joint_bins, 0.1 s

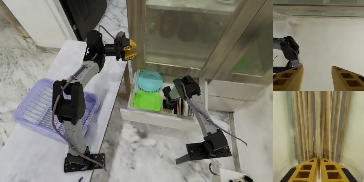R joints 13 177 94 -3 3 28, 383 -227 -346, 9 -3 -100, -26 -97 0, 3. L joints -16 120 94 30 80 -95, 441 20 290, -9 -100 0, 3 0 100, 42. Camera -87 43 860, 47 -2 -88, -9 -100 -2

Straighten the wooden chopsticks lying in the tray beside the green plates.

128 127 127 128 128 128 0 128 128 128 128 128 128 115
